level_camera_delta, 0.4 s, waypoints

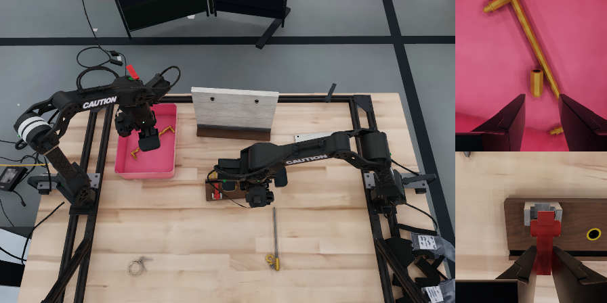R 69 981 343, -2 99 15, -100 0 -8, 11. L -253 979 511, 1 100 -1, -25 1 97, 25. Camera 1041, -1 91 41, 100 1 0

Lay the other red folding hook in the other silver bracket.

R500506500499500499489 L500500500500500500499
